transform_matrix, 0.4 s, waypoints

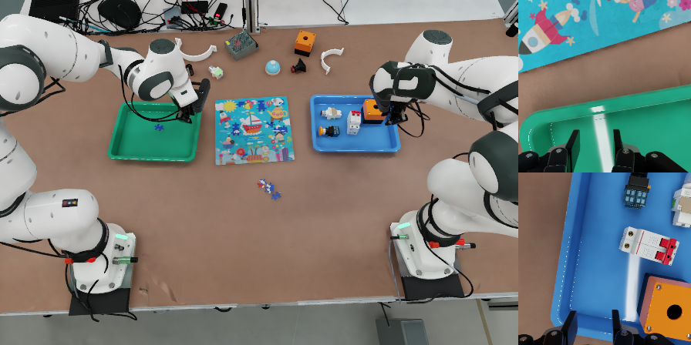R 370 -449 152, 0 0 -100, 99 14 0, 36. L 464 258 73, 0 0 -100, -97 26 0, 35. Camera -233 9 1076, 41 0 -91, -4 -100 -1
right matrix: -0.139 0.990 0.000 0.370 0.990 0.139 0.003 -0.449 0.003 0.000 -1.000 0.152; gripper: 0.036
left matrix: -0.262 -0.965 -0.003 0.464 -0.965 0.262 -0.003 0.258 0.004 0.002 -1.000 0.073; gripper: 0.035

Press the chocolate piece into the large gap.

right matrix: -0.140 0.990 -0.001 0.370 0.990 0.140 0.004 -0.449 0.004 0.000 -1.000 0.152
left matrix: -0.466 -0.885 -0.001 0.465 -0.885 0.466 0.002 0.387 -0.002 0.002 -1.000 0.041; gripper: 0.034
